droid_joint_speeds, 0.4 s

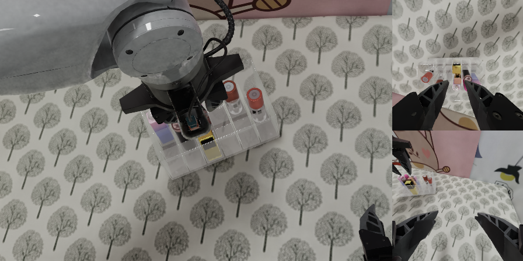R joints -117 -78 123 -135 -2 50 48, 363 -304 132, 79 20 -58, 27 -96 2, 79. L joints -23 -98 48 -66 -32 -8 -57, 487 -36 117, 13 7 -99, -43 90 1, 32. Camera 170 -217 713, 42 26 -87, 14 -97 -21

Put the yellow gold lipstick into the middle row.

[0.00, 0.00, 0.00, 0.00, 0.00, 0.00, 0.00, 0.00, -0.02, 0.03, -0.05, -0.13, 0.03, 0.08, 0.03, 0.58]
